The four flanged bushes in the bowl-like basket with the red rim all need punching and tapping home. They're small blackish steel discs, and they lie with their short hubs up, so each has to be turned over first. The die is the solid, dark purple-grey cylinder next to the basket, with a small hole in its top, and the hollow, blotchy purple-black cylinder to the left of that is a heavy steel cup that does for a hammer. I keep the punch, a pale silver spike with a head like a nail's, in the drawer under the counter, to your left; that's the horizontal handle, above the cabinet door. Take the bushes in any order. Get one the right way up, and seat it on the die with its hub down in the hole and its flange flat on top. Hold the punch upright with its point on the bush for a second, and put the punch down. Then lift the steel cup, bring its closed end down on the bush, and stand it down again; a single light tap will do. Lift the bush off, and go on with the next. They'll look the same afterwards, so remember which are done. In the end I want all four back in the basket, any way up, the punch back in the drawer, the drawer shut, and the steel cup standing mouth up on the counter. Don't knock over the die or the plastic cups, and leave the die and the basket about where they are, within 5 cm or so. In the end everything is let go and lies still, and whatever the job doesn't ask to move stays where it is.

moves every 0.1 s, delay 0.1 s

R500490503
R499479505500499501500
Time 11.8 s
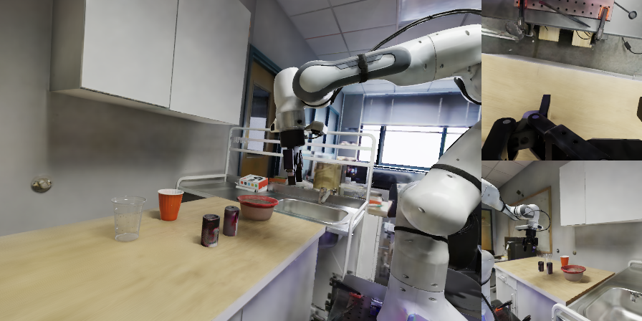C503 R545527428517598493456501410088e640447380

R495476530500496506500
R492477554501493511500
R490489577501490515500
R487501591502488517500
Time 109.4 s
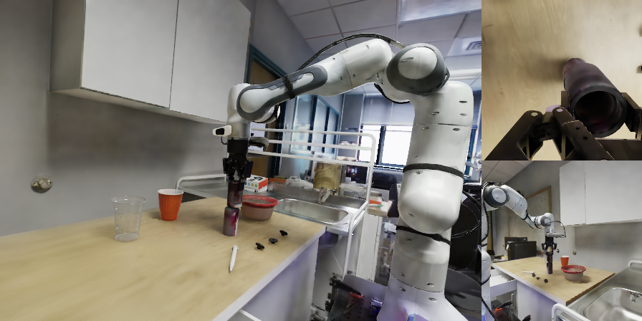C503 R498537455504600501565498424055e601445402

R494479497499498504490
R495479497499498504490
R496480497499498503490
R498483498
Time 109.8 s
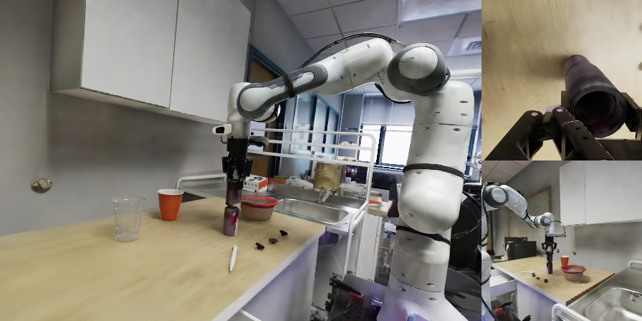C503 R497535455502600500565499424055e602445401

R500489499
R502496498
R502501499
R501503499
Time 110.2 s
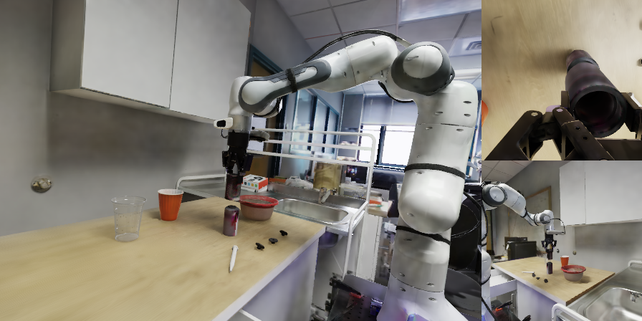C503 R497531454500600501566501425055e603445400

R500503500
R499503500
R499502501
R498502501
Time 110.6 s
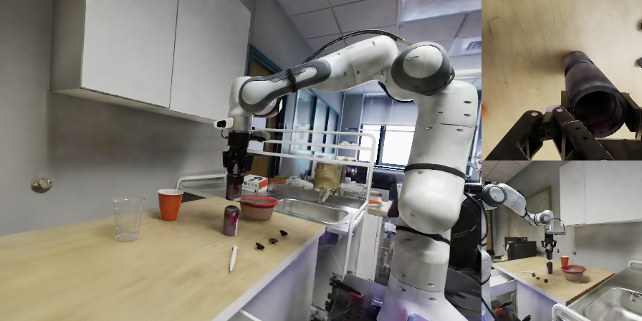C503 R497531454500600500566500425055e603445400

R498510501
R498518501
R498524501
R498527501
R499528501
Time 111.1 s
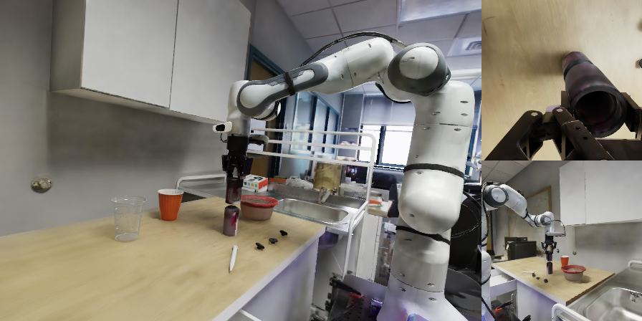C503 R497535454502600499566498425055e602445401

R500527501
R500526500
R502530500
R502517500
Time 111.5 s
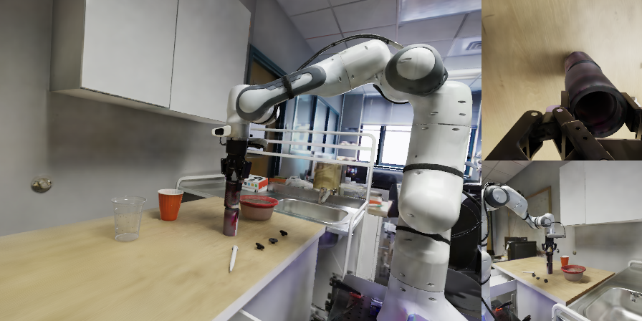C503 R496538454501600499566499425055e601446402

R503504499
R503491499
R503478499
R502468497
R501460496
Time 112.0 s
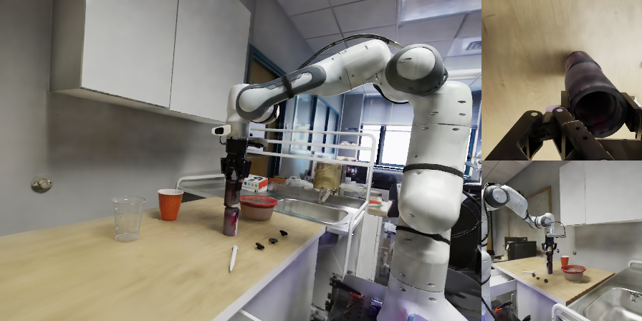C503 R496536454501600499566498425055e601446402

R490469477
R480481458
R471510444
R468533437
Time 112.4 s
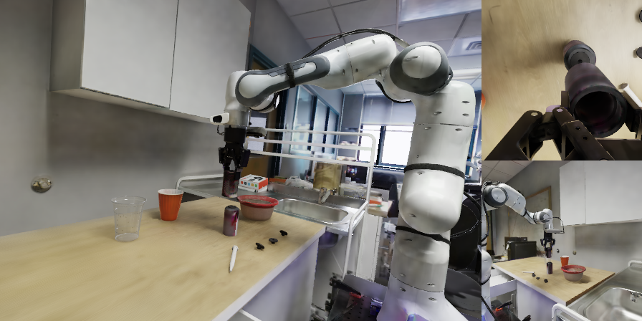C503 R493528448500600499567499426055e601445401

R471556447
R474571459
R484573478502503501490
R491569491503502501490
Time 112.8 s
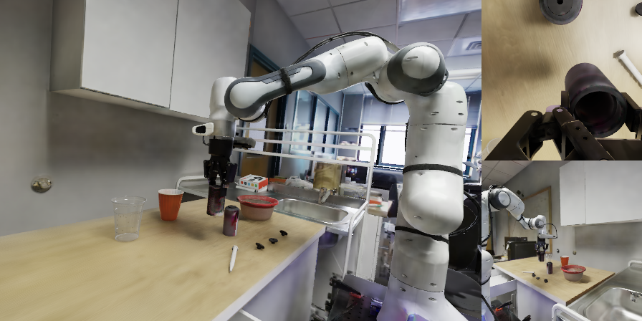C503 R484542430501600497568497427055e596447401

R497553501503502501490
R500540503503502501490
R501527503503502502490
R502519503504502502490
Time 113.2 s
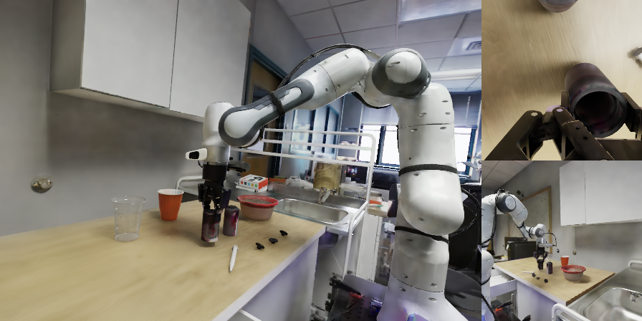C503 R482559428502600496567496426055e590449404

R502515503504501502490
R503514503504501502490
R503510503504501501490
R504510502503501501490
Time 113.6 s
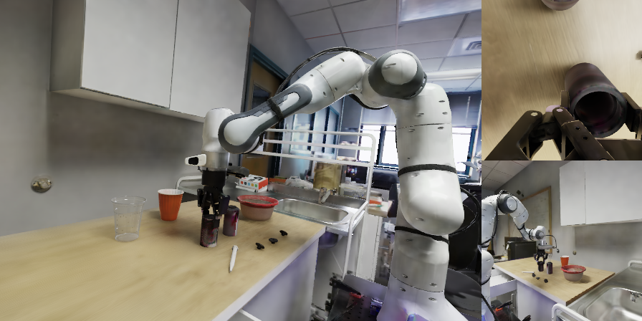C503 R481562429501600497567497426055e588450405

R504510502503501501490
R504510502503501501490
R504510502503501501490
R505510502503501501490
R506510501
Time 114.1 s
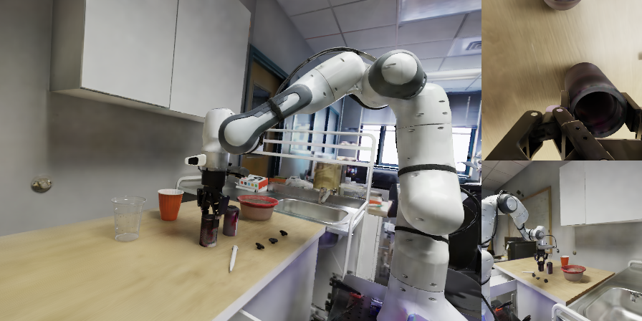C503 R481562429500600498567498426055e588450405

R507509501
R507510501
R506510501
R506510502501501499519
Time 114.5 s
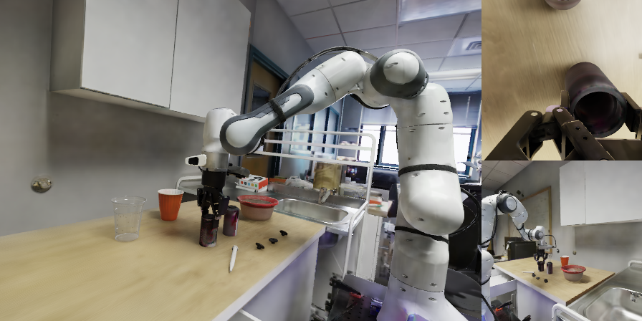C503 R481562429499600499567500426055e589450405

R506510502500501499519
R506500502500501499519
R506489500500500499513
R506468503500504499500
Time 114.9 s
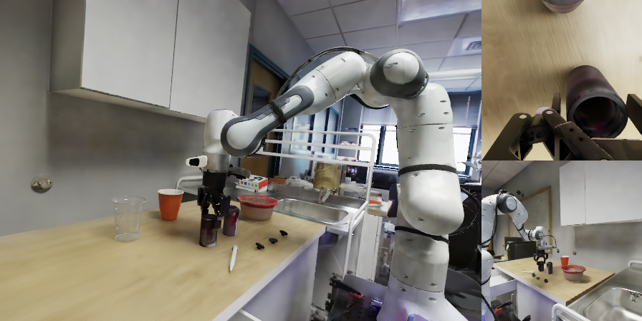C503 R481563430499600500566500425071e589449404

R508451506500508499500
R518446521499526498500
R527448533498541498500
R533460542497552499467
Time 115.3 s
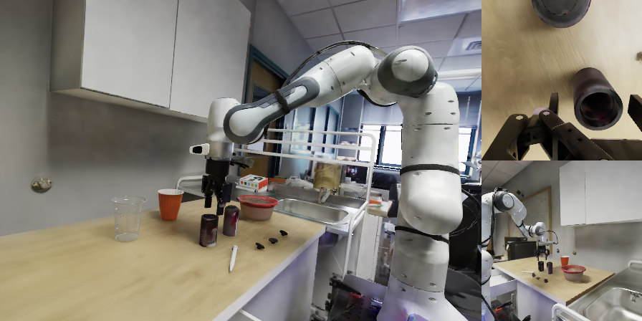C503 R483552435499600502554503416074e594448403

R535471546496556499467
R532484540496553499470
R528493533496548499480
R520509518496534499489
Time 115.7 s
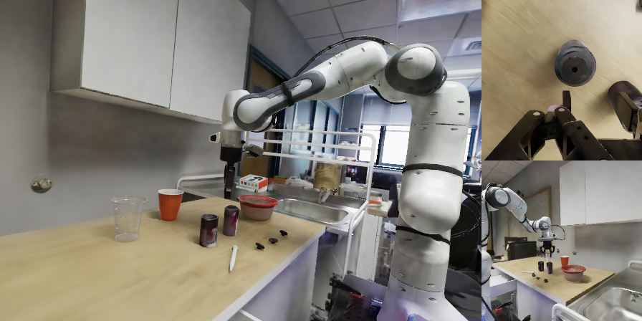C503 R492543451499600504502504400047e599446402

R514521505496521499500
R508524496496511499500
R503524493496505500500
R500516494497503500500
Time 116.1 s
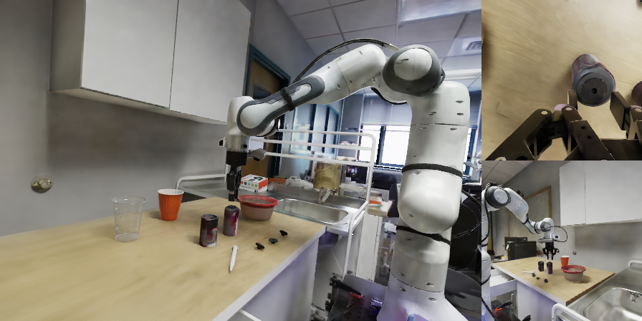C503 R497548456500600503480503402041e600446403

R499509495497502500500
R498504495497501500500
R498502495
R498502495
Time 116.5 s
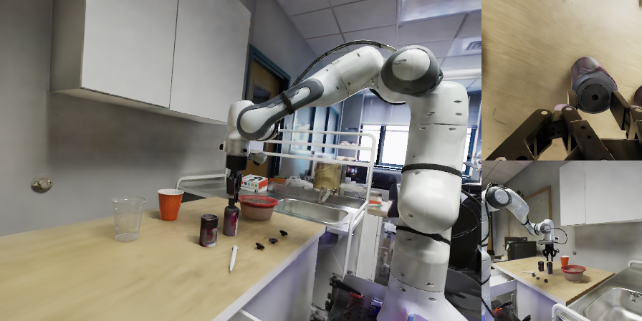C503 R497550456500600502479502402041e599446404

R498502495
R498502496
R499502497
R499501498
hold
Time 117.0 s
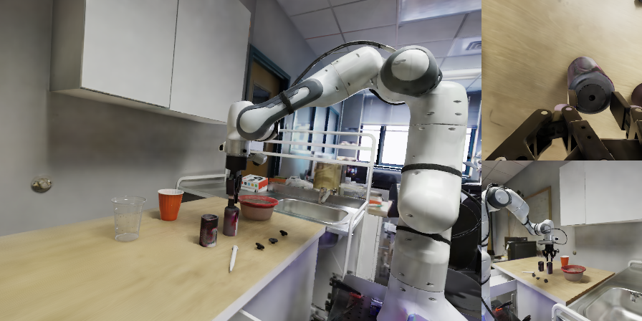C503 R497551455500600501478501403041e599446404

hold
hold
hold
hold
R499501500
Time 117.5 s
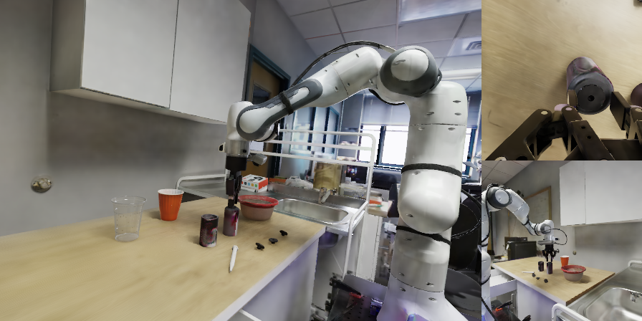C503 R497551454500600500478500403041e599446404

R499504501
R499506501
R499508501
R499508501
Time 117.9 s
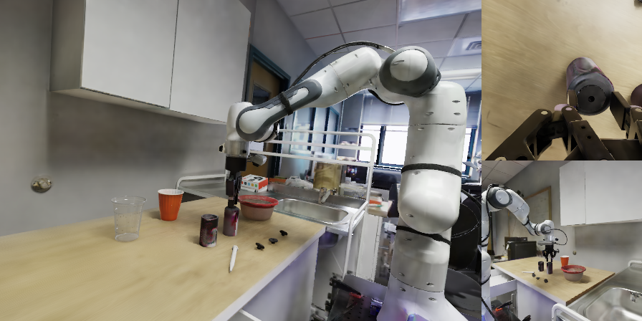C503 R497552454500600500478500402041e598446404

R498507501
R498505501
R498503502
R498503502
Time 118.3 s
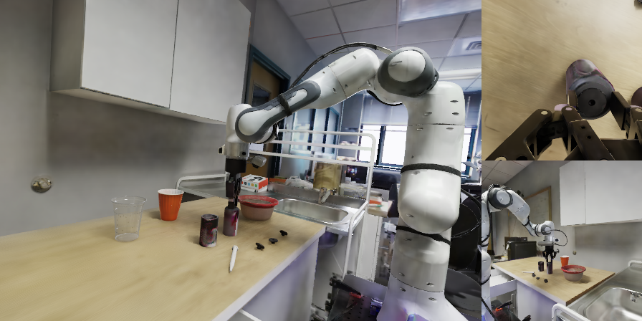C503 R497553454501600499478499402041e598447405

R498503502
R498503502
R498503502
R499503501501500501460
R499502501501500500460
R501503500500500500461
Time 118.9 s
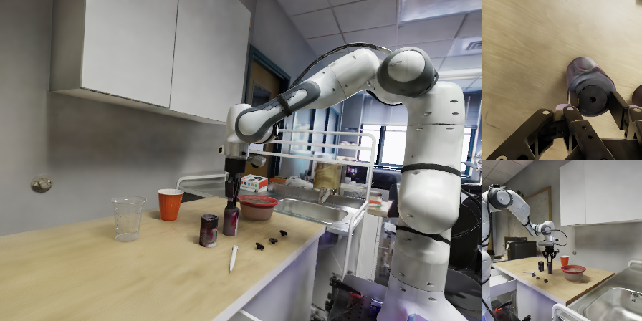C503 R496553455500600500478500402034e598447405

R502504499500500499470
R502494499500500499470
R502485499500500499470
R504474504
R506462510
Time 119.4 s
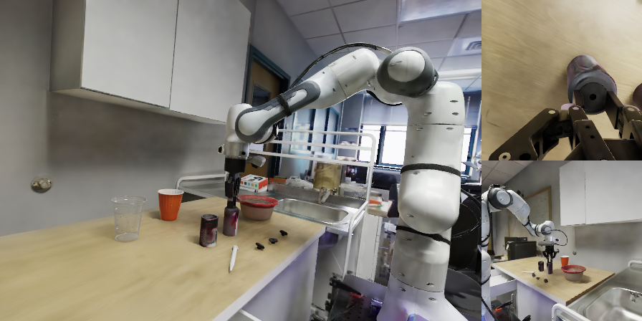C503 R496553455500600500478500402030e598447405

R516461534500499499490
R525463558500498500490
R534476576500497499490
R538487584499497499490
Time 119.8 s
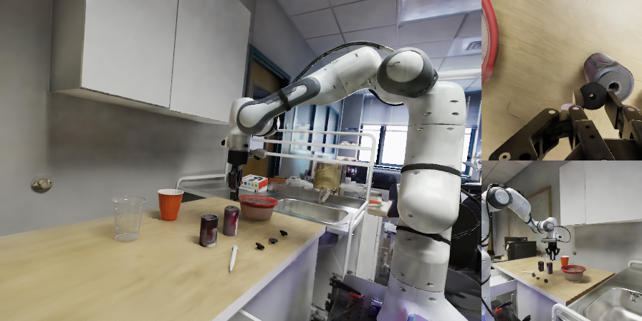C503 R499546465499600501480500402030e599447406

R536500585499497498490
R532509584499496498490
R528521580499496498490
R524530578499496499490
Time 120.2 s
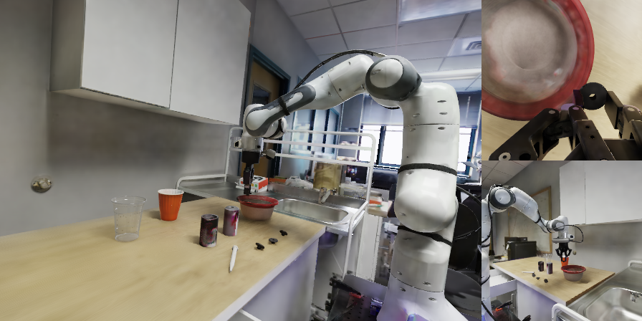C503 R512547491499600500482500402030e598448413

R515541558500497499490
R506548539
R499545520
R496538509
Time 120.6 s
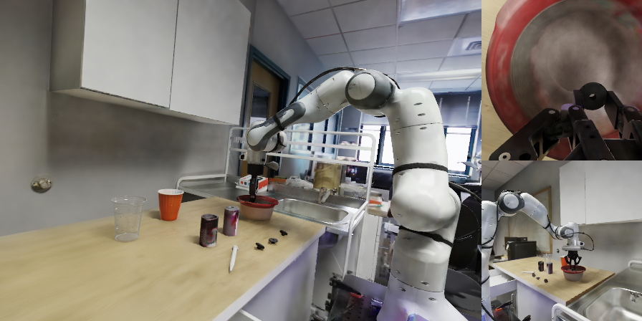C503 R518562507500600499484499401030e593453424

R497525505
R499516503
R500510502
R501507501
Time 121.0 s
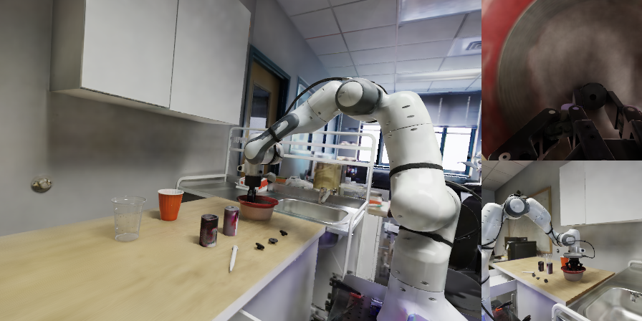C503 R517574509500600499485499401030e589457429

R501503501
R502503500
R502503500
R502503500
R502503500
R502503500
R502503500
R502503500
R502502500501499500514
